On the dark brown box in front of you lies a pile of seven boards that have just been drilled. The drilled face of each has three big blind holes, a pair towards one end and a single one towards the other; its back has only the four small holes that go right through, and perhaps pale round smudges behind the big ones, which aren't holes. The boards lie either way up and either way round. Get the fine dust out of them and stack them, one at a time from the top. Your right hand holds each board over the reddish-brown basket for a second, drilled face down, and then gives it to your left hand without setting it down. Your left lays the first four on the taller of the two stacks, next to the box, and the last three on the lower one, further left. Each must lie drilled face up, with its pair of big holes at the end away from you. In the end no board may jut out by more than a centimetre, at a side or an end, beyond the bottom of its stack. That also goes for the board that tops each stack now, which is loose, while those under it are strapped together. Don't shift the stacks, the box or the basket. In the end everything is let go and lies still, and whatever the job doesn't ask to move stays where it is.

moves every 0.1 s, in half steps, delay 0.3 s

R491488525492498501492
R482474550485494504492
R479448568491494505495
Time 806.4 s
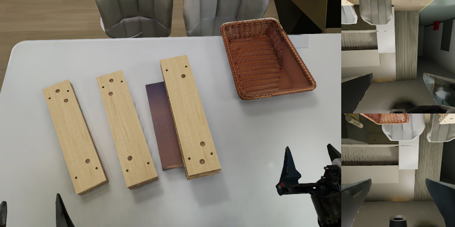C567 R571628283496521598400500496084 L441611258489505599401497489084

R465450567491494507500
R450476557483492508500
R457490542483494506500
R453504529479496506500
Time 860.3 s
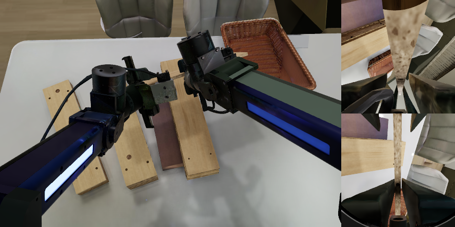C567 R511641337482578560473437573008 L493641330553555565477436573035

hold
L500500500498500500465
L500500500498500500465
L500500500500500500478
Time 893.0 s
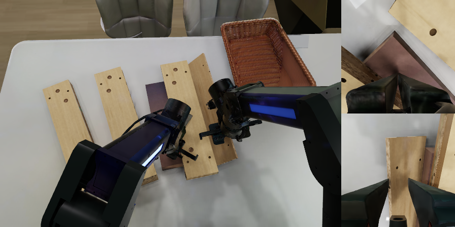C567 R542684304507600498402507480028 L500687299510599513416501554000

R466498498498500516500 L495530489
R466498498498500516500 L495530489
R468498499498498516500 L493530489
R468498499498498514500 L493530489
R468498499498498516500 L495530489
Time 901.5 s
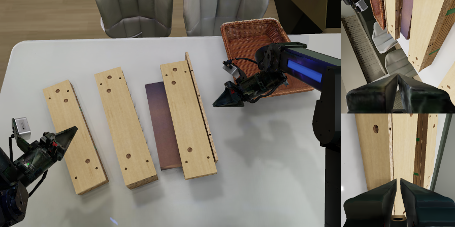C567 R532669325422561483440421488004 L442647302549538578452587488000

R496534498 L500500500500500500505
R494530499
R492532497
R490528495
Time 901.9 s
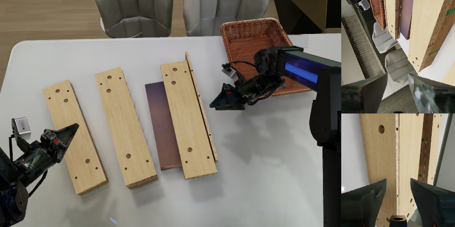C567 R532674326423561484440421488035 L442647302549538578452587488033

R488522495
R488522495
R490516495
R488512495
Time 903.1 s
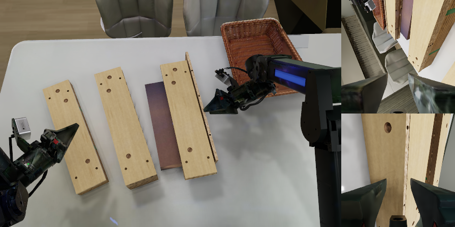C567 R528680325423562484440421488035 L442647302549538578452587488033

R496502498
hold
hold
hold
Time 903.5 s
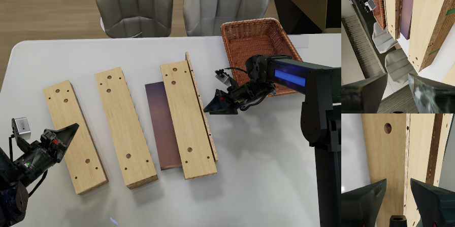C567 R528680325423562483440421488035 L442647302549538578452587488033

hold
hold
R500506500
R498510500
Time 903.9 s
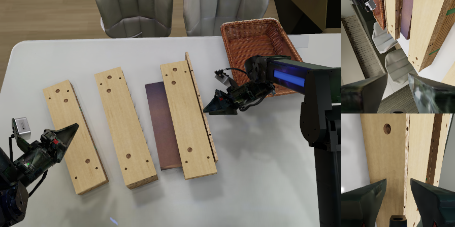C567 R528680325423561483440421489035 L442647302549538578452587488033

R498512500
R500508502
R502506502
R504508500
R510508501
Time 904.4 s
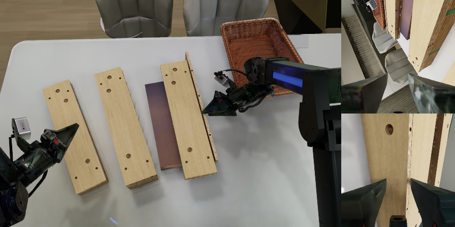C567 R528682324422561483440420489036 L442647302549538578452587488033

R514508503
R520508504
R526508505
R528510503503500494500
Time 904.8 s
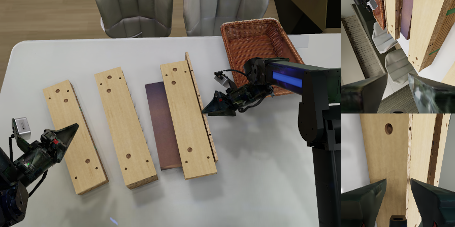C567 R527682325421559483442420490036 L442647302549538578452587488033

R528510503503498494500
R526512503501498494500
R526510501501498494500
R520508500501498494500
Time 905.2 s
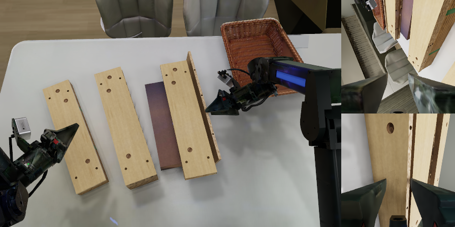C567 R530682326421559484442419489036 L442647302549538578452587488033

R514506500501498494500
R508500497500498502500
R506496497497498510500
R500492496496500518500
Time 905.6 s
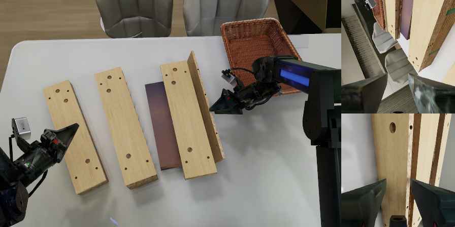C567 R533682326421559484442419489036 L442647302549538578452587488033

R496486496496500522500
R496488498496500516500
R494488497499500510500
R498490498
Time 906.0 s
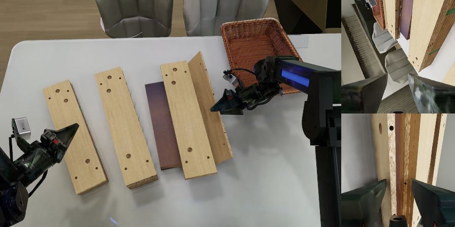C567 R534682326418554483447416490036 L442647302549538578452587488033

R498492498
R500492502
R500492502
R500492502
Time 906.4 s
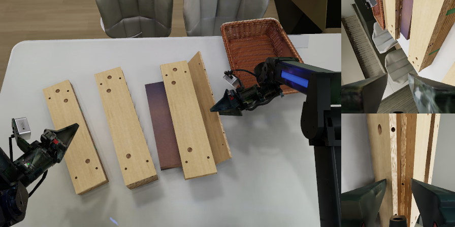C567 R533682325415550482451413492036 L442647302549538578452587488033

R500494502
R500494502
hold
hold
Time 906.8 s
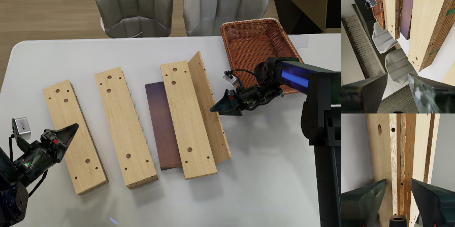C567 R533681325415550482451413491036 L442647302549538578452587488033

hold
hold
hold
R500506500502500484500
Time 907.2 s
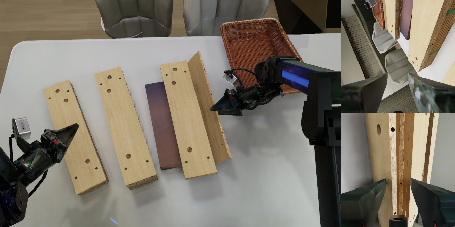C567 R533681326415549482452413491036 L442647302549538578452587488033

R502512500505500468500
R502520502509498457500
R502526502509498455500
R504530500507500454500
R506528501507502452500
R505524507507502456500
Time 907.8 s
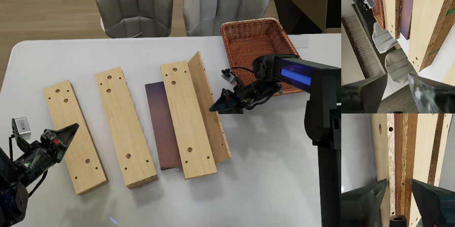C567 R533681326424563484438422487036 L442647302549538578452587488033

R503522512506502462500
R502518522505502474500
R501512528504502482500
R501512524501502490500
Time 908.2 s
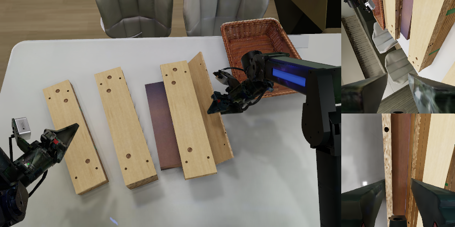C567 R533684325443581486421441484036 L442647302549538578452587488033

R502516514499502492500
R503516510499502494500
R501514512
R500512514
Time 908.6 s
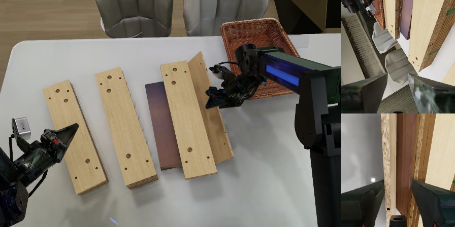C567 R532684331449585489417448482036 L442647302549538578452587488033

R498512514
R499512510
R500512504
R500512500
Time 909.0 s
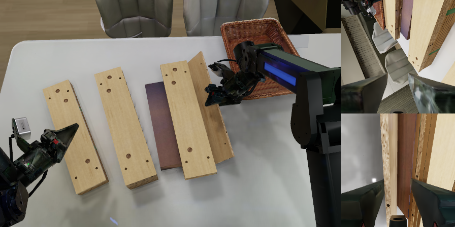C567 R532685333449585489416448483036 L442647302549538578452587488033

R500512500
R502512500
R502512498
R502508498
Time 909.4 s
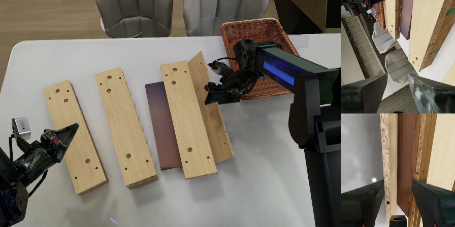C567 R532685334450586488416448483036 L442647302549538578452587488033

R500504498
hold
hold
hold
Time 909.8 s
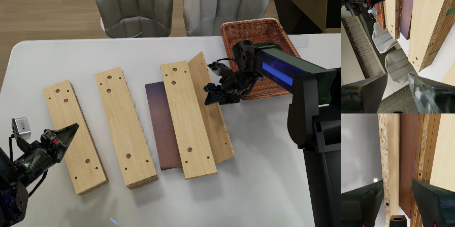C567 R532686334451586488415449483036 L442647302549538578452587488033

R500500500498500500464
R500500500498500500464
R500500500500500500477
R500498500500500500493
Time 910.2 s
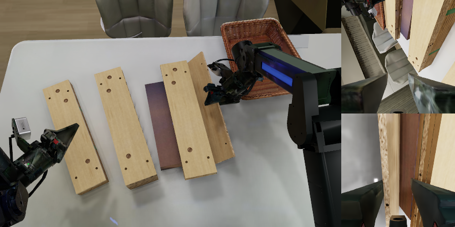C567 R532686334451586489415450483030 L442647302549538578452587488033

R498498500500500500492
R498498500500500500492
hold
hold
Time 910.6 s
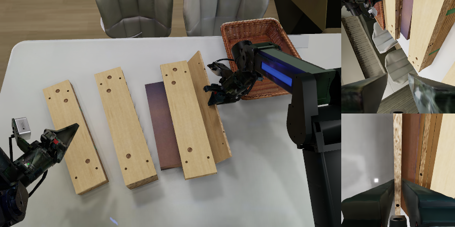C567 R532686334451587488415450484008 L442647302549538578452587488033

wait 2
R508488501
R518476504
R526464505
R531456509
R527436515
R521422512
R513400509
R511388509504500504492
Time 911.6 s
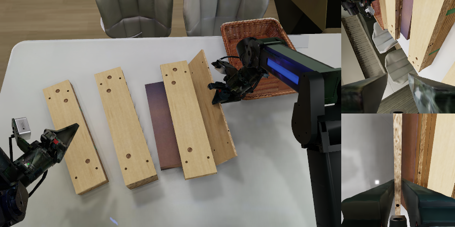C567 R535682334452587487415450485008 L442647302549538578452587488033

R515400510503504510492
R521418510504510517492
R529450515505516529492
R534470522506520535492
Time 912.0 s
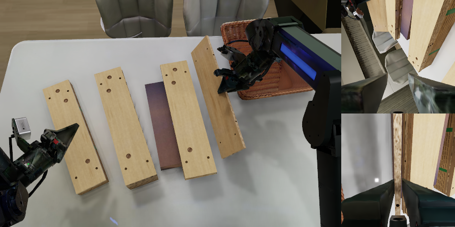C567 R537665335451587488415450484008 L442647302549538578452587488033

R533482526508522539492
R535482530510524539492
R537478532512524541492
R533476534513522544492
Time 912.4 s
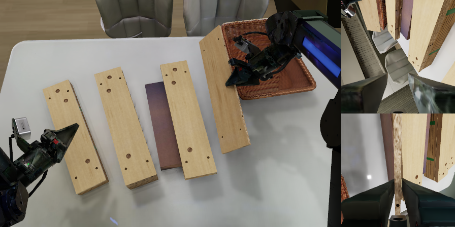C567 R542658336438578493422438492008 L442647302549538578452587488033

R540476541511522543492
R547478545511524543492
R553482552510522539492
R558482559510520537492
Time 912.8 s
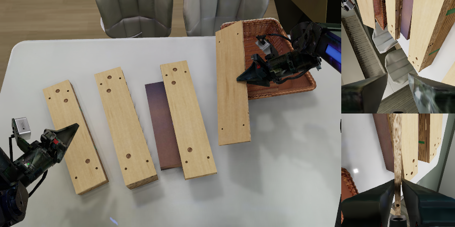C567 R550658341423563507437423501008 L442647302549538578452587488033

R549480552509516531492
R549480548509516531492
R553478552509516531492
R555478552509514531492
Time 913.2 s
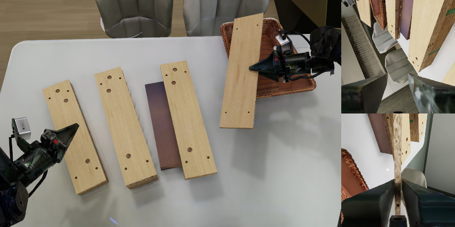C567 R559657350414547520453412505008 L442647302549538578452587488033

R557478552509514531492
R557478548507516533492
R553478546509514531492
R537478532510508523492
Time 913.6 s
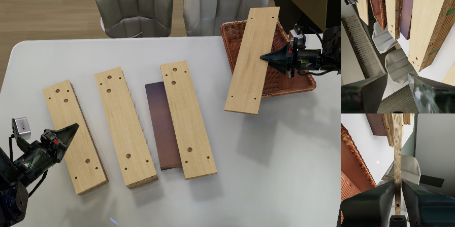C567 R569657359411534530467406507008 L442647302549538578452587488033

R531478526508506519492
R528478523508504519492
R532478524510506517492
R530480519508504515492
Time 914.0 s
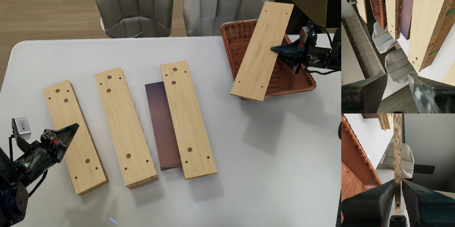C567 R576657366410522539480402509008 L442647302549538578452587488033

R528478517511504511492
R523474513511502509492
R519478510509500509492
R521474512511500507492
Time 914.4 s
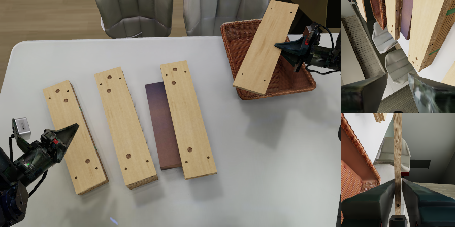C567 R580657370411515543488401510008 L442647302549538578452587488033

R521476510511500507492
R519486506509500507492
R514490502508500505492
R510490497508498503492
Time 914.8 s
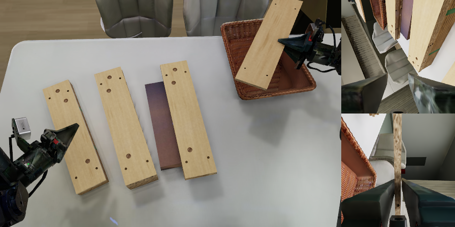C567 R582656373411511545492401508008 L442647302549538578452587488033

R508488497508498501492
R508484497508498499492
R510486497508498499492
R508486499506498499492
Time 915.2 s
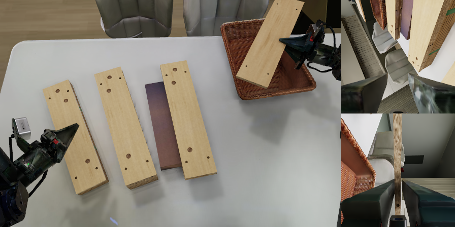C567 R583656374412508546495400509008 L442647302549538578452587488033

R506488501506498499492
R500496500
hold
hold
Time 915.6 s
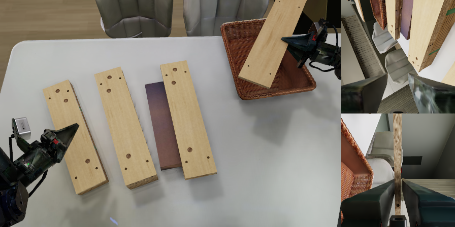C567 R585654373411507546495400506008 L442647302549538578452587488033

hold
hold
hold
hold
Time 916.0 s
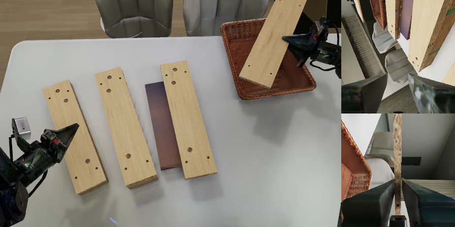C567 R585654373411507545495400505008 L442647302549538578452587488033

hold
hold
hold
hold
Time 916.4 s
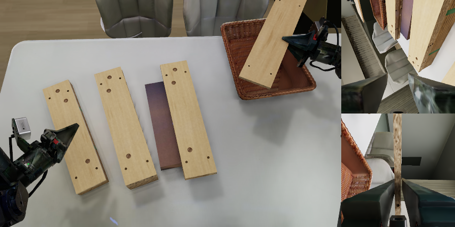C567 R585654373411507545495400505008 L442647302549538578452587488033

hold
hold
hold
hold
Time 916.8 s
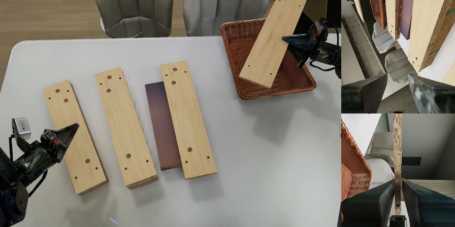C567 R585654373411507545495400505008 L442647302549538578452587488033

R473496487494506495492
R446494476489514491492
R430482476488518485492
R454474493498512486492
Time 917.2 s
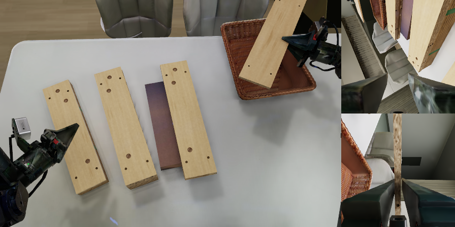C567 R584655373411507546495400506008 L442647302549538578452587488033

R461480492495514487492
R454490481490520485492
R446488476488524485492
R457480491495514487492
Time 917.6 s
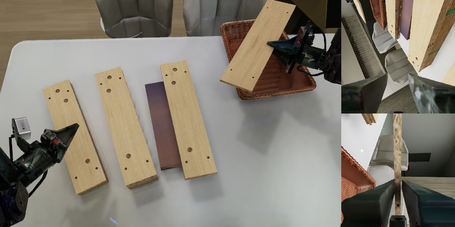C567 R571653367414516549489402514008 L442647302549538578452587488033

R457482489495514489492
R454486483489520487492
R446484478486524484492
R459482490493516487492
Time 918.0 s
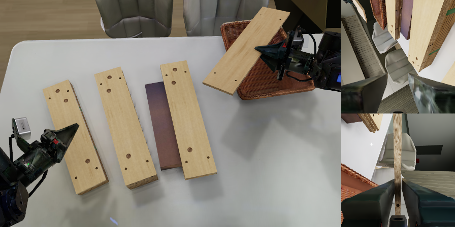C567 R561652362420526554484404523008 L442647302549538578452587488033

R459484488493516489492
R456488483491520487492
R452484481488526485492
R459482490495516489492
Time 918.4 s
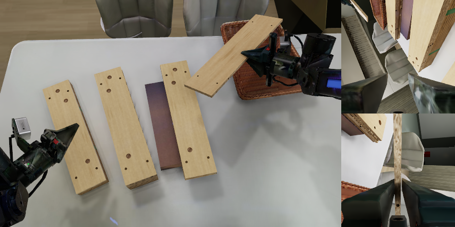C567 R551651357427537557478408532008 L442647302549538578452587488033

R463484488493518489492
R460488482489522487492
R452484479488528483492
R457484485493518489492
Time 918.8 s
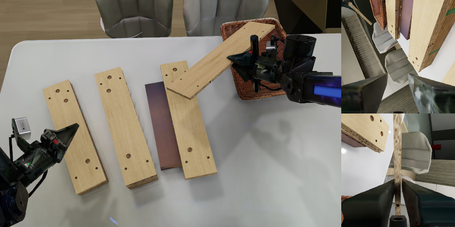C567 R540649353434546560475412540008 L442647302549538578452587488033

R465488486491520489492
R464490482489524487492
R456484479488528483492
R462486484493518491492
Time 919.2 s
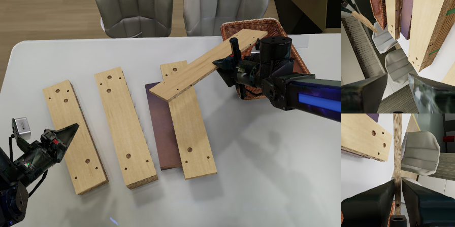C567 R530648348443555561472417548008 L442647302549538578452587488033

R467486486491520489492
R465484486489524487492
R460480484490528483492
R464482484495520489492
